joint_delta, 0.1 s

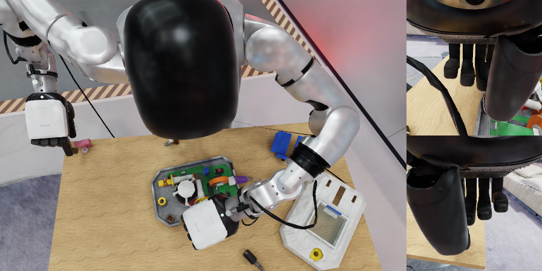R joints 52 -51 -13 2 -44 -8 -68, -13 -339 242, 0 0 -100, 100 9 0, 33, tips 5 91 209, -10 171 199, -14 78 131, -32 80 122, -51 87 115. L joints -91 59 -64 1 30 -20 -17, 228 8 226, -49 6 -87, -18 97 16, 15, tips -58 -102 196, -69 -160 185, -50 -79 119, -66 -79 108, -83 -84 96. Camera 295 -6 895, -39 5 -92, 13 99 0

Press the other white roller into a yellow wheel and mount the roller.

R501502501500497500498508t500500500i500500500m500500500r500500500 L500500500500500500500485i500500500r500500500l500500500
